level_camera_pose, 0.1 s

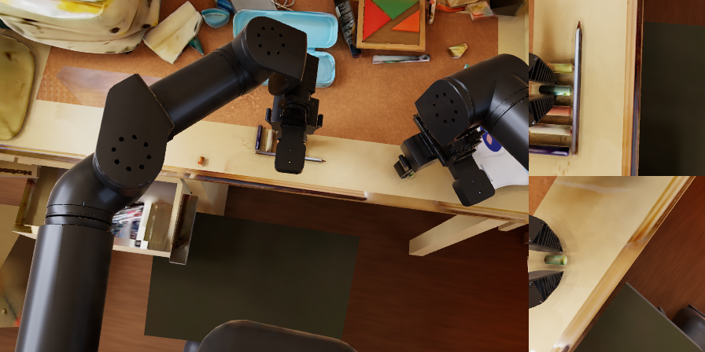R 288 934 289, -1 100 0, -89 -1 -46, 20. L 55 934 352, 0 100 0, -99 0 13, 9. Camera 950, 0 96 28, 100 0 0
R572733322499600500411499454020 L514734338500600500401500513009

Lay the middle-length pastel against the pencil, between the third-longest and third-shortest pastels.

R572734322500600500411500454013 L514734338500600500401500513025
